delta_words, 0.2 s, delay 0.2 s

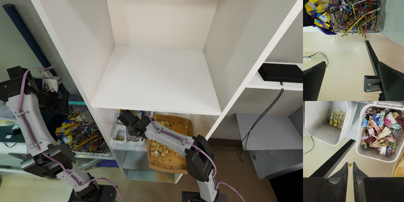R -102 746 358, -30 87 39, 95 24 19, 7. L -423 548 395, 0 86 51, 100 3 -6, 87. Camera 899, 1 77 64, 100 -2 0

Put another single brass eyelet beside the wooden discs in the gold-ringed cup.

R left 57 up 10 away 20 tipaway 1 cw 16 tipleft 5 close 7 L right 0 tipaway 0
